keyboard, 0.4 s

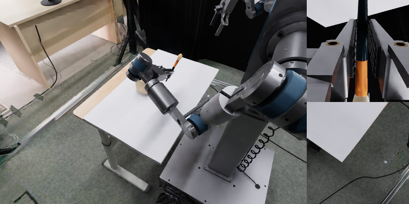R 353 556 1084, -21 97 9, -9 -11 99, 93. L 96 676 856, 50 51 71, -72 -21 66, 11. Camera 856, 0 73 68, 100 0 0

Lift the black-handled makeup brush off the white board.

L> a66 r66 w30 i5 q19 l26 x11
